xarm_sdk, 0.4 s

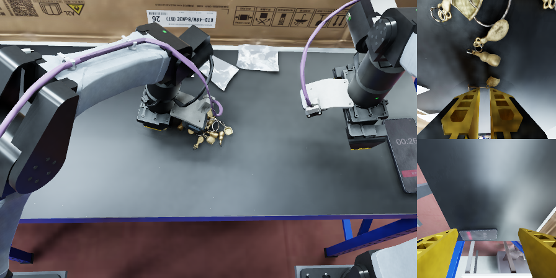R 295 -305 121, 1 -12 -99, 100 4 1, 92. L 342 57 13, 6 14 -99, -98 21 -2, 12. Camera 0 3 704, 39 -7 -92, -2 -100 7
right.set_servo_cartesian([295.4, -305.2, 121.0, 179.6, 7.1, 92.1])
right.set_gripper_position(838)
left.set_servo_cartesian([341.9, 57.5, 12.9, -178.6, 8.6, -101.8])
left.set_gripper_position(106)

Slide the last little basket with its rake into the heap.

right.set_servo_cartesian([285.7, -312.4, 121.6, 180.4, 7.1, 92.5])
right.set_gripper_position(846)
left.set_servo_cartesian([327.7, 15.1, 14.7, -180.2, 9.4, -104.2])
left.set_gripper_position(97)
